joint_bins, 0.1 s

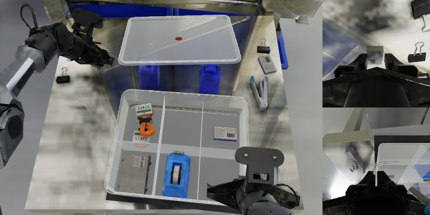R joints 67 76 -33 -44 50 99, 193 -146 66, 56 -4 -83, 7 100 0, 3. L joints -6 131 -101 -14 39 26, 548 217 16, 46 -18 -87, 38 93 1, 34. Camera 7 -14 705, 49 6 -87, 4 -100 -5

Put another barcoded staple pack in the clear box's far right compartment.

128 128 128 128 128 128 0 128 128 128 128 128 127 60
